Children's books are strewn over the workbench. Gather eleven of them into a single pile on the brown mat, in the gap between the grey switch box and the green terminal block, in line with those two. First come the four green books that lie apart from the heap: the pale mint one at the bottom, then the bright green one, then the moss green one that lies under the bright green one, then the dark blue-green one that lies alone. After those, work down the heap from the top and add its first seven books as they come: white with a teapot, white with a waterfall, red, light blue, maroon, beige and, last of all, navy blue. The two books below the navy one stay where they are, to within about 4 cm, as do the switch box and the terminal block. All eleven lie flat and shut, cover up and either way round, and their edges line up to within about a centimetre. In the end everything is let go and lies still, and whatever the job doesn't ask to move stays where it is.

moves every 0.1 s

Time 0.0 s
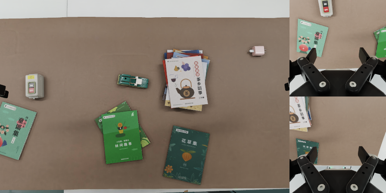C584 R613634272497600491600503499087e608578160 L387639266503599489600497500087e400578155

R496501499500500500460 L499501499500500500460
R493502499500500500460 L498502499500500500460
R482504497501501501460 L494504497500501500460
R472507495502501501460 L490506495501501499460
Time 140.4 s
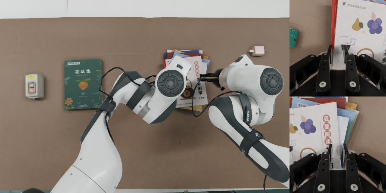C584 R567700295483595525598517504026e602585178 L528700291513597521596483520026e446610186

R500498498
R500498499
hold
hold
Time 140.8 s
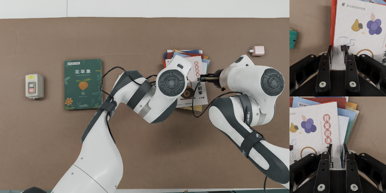C584 R567699295483595526598517504026e602585177 L528700291513597521596483520026e446611186

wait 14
R499504500 L498501498
R498507500499501500500 L498503497
R498508500 L498504497
R498509501 L498505498
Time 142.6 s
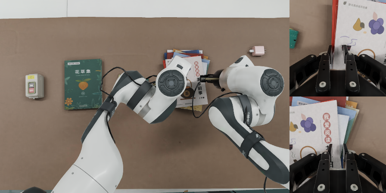C584 R567700294483595525598517504026e602585177 L527701291512597520597484520026e446611186

R498510502 L499504499
R498510502 L500504499
R498510503 L501504500
R498510504 L501505501
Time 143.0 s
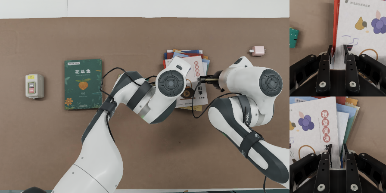C584 R567701294483595524598517504026e602585178 L527703290512597520597484521026e446611186

R498510505 L502506501
R498511505 L502507501
R498511506 L502508501
R498511505 L502510501
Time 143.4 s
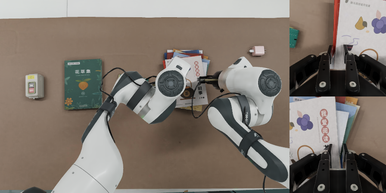C584 R567702294483595524598517504026e602585178 L527703290512597520597484521026e446611186

R496512505 L504510501
R494512505 L506511502
R491513505 L508511502
R489513504 L510512502
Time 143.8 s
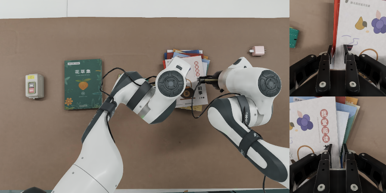C584 R567703294483595525598517504026e602585178 L527703290512597520597484521026e446611186

R487514504500500501500 L512512502501500498500
R486515503 L514513503
R485515503 L516513503
R484514503 L518513503501501497500
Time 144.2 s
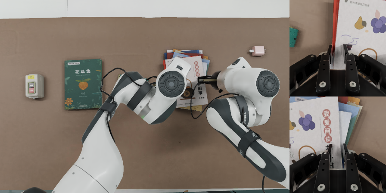C584 R565703294482595525598517505026e602585179 L527702290512597520596484521026e446611186

R483514503500501502500 L519513504501501497500
R483513503 L520514505501501497500
R482513502 L522514505501501497500
R482513502 L522514506501501496500
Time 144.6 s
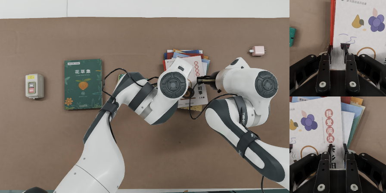C584 R564703294482595525598518505026e602585179 L529702290512597520597484520026e447611186

R483514502 L521513506501500496500
R483514502 L521513506501500496500
R483514502 L521513506501500496500
R483514502 L521513506501501496500
R483514502 L521513506501501496500
R483514502 L521513506501501496500
R484514502 L521513506501501496500
R484514502 L521513506501501496500
R480511501499501503500 L523510505501501494500
R477509500499500504500 L526507504502501493500
R474504499499499506500 L529501503503502489500
R471499498499498508500 L532495502504503486500
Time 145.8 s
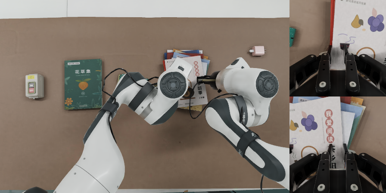C584 R564703294480595525598520505026e602585179 L529702290512597521596483520026e446611186

R467493497498496510500 L535487501505503483500
R464487496498495511500 L537479498505504480500
R463481495498495512500 L536472496504505479500
R463475494498495512500 L535467494503505479500
